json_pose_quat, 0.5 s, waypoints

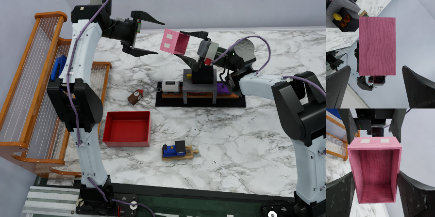R 460 71 249, 18 95 26, 66 -31 68, 66. L 460 141 273, 27 -78 -56, 71 -23 67, 85. Camera -128 5 865, 49 14 -86, 8 -99 -12
{"right": {"position": [0.460, 0.071, 0.249], "rotation": [0.234, -0.283, -0.538, -0.759], "gripper": 0.066}, "left": {"position": [0.460, 0.141, 0.273], "rotation": [0.465, 0.782, 0.409, -0.071], "gripper": 0.085}}

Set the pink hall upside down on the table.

{"right": {"position": [0.444, 0.047, 0.366], "rotation": [0.164, -0.194, -0.531, -0.808], "gripper": 0.025}, "left": {"position": [0.456, 0.156, 0.274], "rotation": [0.460, 0.788, 0.402, -0.078]}}
